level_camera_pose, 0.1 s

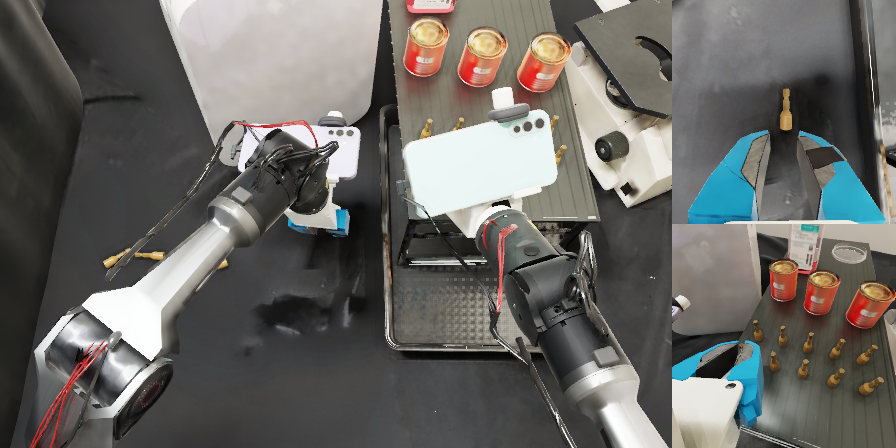R 137 676 389, -16 56 81, 98 0 20, 5. L -2 852 361, 14 97 20, 98 -11 -15, 25. Camera 886, 1 92 40, 100 -2 0
R534669347484556581598500520005 L499713340514597520598489485025

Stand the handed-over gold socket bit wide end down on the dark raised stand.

R534670347484556581598500519000 L501714343515596522598488485026
